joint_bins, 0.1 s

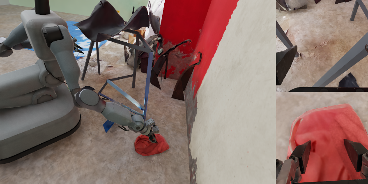R joints -60 45 20 44 54 -20 -6, 421 -683 54, 53 -24 -81, -41 -91 0, 54. L joints 115 -76 -73 -137 -19 33 38, 305 332 397, 80 -20 -56, -26 -97 -2, 101. Camera -152 -1059 1014, 52 59 -62, 79 -61 9

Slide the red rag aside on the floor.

128 128 128 128 128 129 129 81 128 128 128 128 128 128 128 255
